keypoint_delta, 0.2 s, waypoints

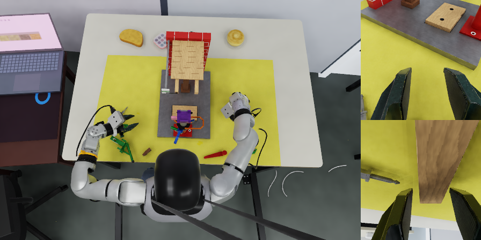R 300 1005 387, 42 88 24, -50 0 87, 38. L -182 947 290, 78 43 46, 51 -1 -86, 34. Camera 1024, 1 96 30, 100 -1 0

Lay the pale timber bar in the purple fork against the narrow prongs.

R499500502482501529520501463 L501500499497500506501499498
